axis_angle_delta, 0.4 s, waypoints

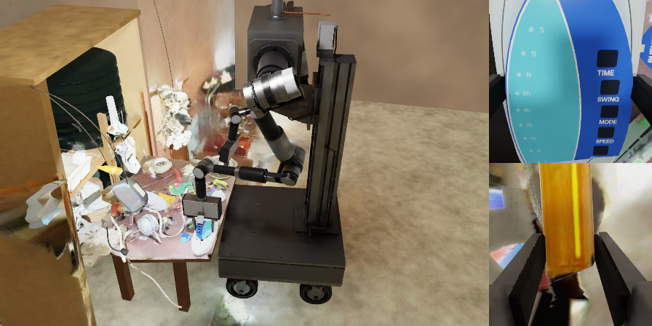R 299 -265 50, 19 -5 -98, -24 -97 0, 25. L 329 205 57, 0 -1 -100, 100 -8 0, 69. Base. Camera 28 1542 1319, 8 -82 -56, -100 -10 0

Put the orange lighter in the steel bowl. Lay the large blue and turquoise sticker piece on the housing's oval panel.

right position: 0.0 0.0 -0.7; gripper: 0.0
left position: 0.0 0.6 -0.8; rotation: 0.78 0.02 -0.63 1.0; gripper: 6.7
base: 0.0 0.0 0.0
